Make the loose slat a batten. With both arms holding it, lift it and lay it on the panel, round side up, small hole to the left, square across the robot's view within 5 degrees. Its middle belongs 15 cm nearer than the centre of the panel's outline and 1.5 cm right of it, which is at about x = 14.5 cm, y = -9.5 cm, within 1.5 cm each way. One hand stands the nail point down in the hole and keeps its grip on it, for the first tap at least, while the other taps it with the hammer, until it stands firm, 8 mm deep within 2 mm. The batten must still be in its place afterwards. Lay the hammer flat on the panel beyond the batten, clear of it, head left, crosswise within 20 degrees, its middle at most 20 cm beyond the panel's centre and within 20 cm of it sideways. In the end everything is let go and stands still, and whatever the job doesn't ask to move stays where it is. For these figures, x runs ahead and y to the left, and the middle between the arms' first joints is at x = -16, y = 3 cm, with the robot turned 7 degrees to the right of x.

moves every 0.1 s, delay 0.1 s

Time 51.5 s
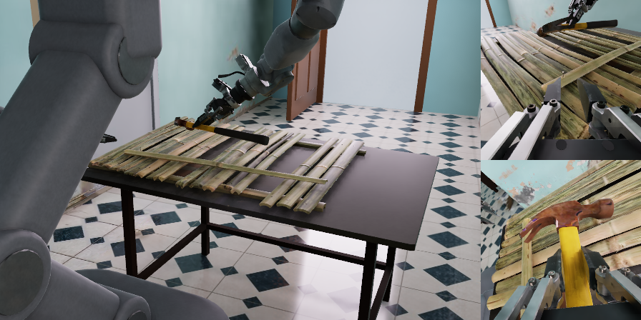C519 R467600606425565513543533584025e541506519 L414602580587523543545498411022e335518486

R522505521514490492490
R522506520514490493490
R522510520514491494490
R520513518512492495490
R516511514508495496490
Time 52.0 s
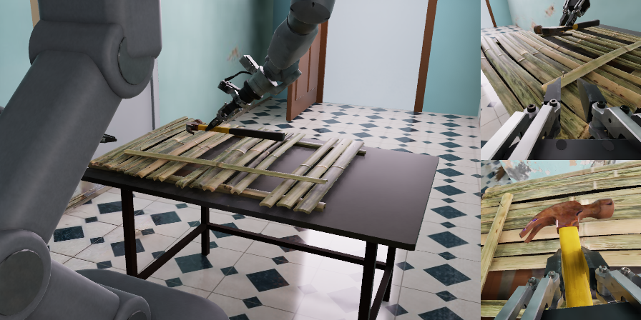C519 R476604614430570515527506596025e538504526 L414601580587524543545498411022e336519485

R510510510504499498490
R506510508
R504512505
R504511503
R504508503501500499490
